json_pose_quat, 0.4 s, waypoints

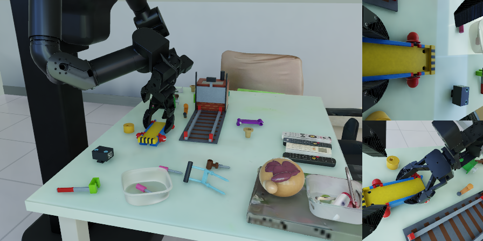R 230 -21 139, -38 54 -75, 82 -18 -54, 83. L 203 50 19, 3 -70 -71, -100 -4 0, 68. Camera 648 -1114 556, -26 89 -37, 96 28 0
{"right": {"position": [0.230, -0.021, 0.139], "rotation": [0.351, -0.769, -0.534, 0.001], "gripper": 0.083}, "left": {"position": [0.203, 0.050, 0.019], "rotation": [0.263, 0.667, -0.641, 0.273], "gripper": 0.068}}

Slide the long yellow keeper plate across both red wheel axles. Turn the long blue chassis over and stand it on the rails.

{"right": {"position": [0.243, 0.007, 0.185], "rotation": [0.545, -0.746, -0.383, -0.009], "gripper": 0.084}, "left": {"gripper": 0.027}}
